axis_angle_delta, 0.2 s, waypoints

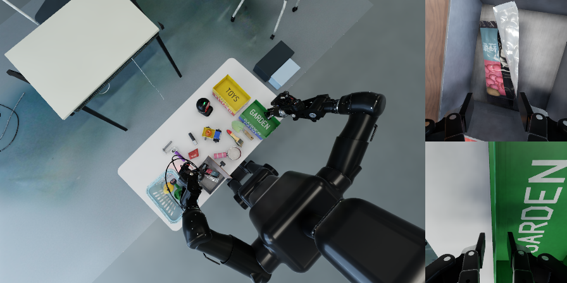R 335 -393 99, 34 -1 -94, 2 100 -1, 31. L 349 177 85, -14 -21 -97, -22 96 -18, 56. Camera 385 66 1047, 7 -7 -100, -71 -71 0

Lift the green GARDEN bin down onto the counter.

right position: 0.0 0.0 0.0; rotation: 0.08 -0.58 -0.81 0.1; gripper: 2.9
left position: 0.1 0.2 0.9; rotation: 0.15 -0.24 0.96 0.2; gripper: 5.7
